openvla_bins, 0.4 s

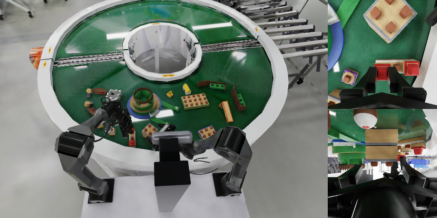R -47 120 935, -75 -29 59, -61 64 -46, 85. L -174 106 960, 24 53 81, 9 82 -56, 19. Camera 920, 1 -57 -82

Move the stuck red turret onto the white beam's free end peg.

128 128 128 128 128 130 254 128 130 132 128 128 128 0
